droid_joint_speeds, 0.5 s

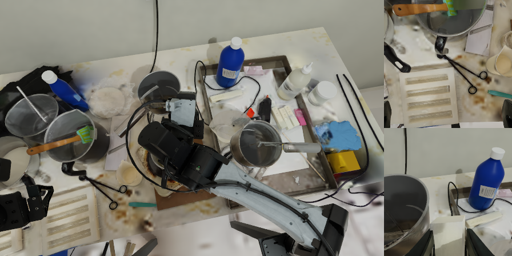R joints 48 113 104 -31 59 31, 439 -39 286, 90 -28 -33, -28 -96 7, 28. L joints 13 78 99 -84 7 12, 278 355 310, 46 -1 -89, -1 -100 1, 98. Camera 180 4 794, 35 -8 -93, -20 -98 1

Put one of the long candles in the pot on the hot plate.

[0.14, 0.04, -0.07, 0.18, 0.16, -0.05, 1.00, 0.00, 0.00, 0.00, 0.00, 0.00, 0.00, 0.00]
